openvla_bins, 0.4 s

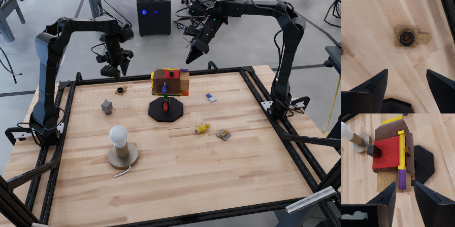R 71 -210 948, -55 78 29, 1 -34 94, 22. L -225 -169 1089, 8 73 67, 38 -65 66, 47. Camera 726, 0 -73 -69

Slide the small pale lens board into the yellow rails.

128 128 128 128 128 128 70 120 133 141 129 126 137 151
